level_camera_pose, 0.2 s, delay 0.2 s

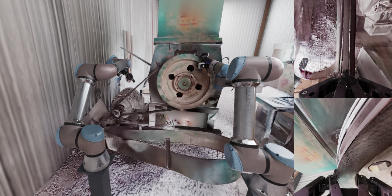R 426 81 1263, -46 -22 86, -38 93 4, 44. L -133 318 1430, 67 74 -7, 18 -7 98, 0. Camera 1160, 0 33 94, 100 0 0
R606520566454478586462593504044 L467580608567574493518493598000

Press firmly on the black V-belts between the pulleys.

R606520566454478586463593504004 L475588610567574493518493598000
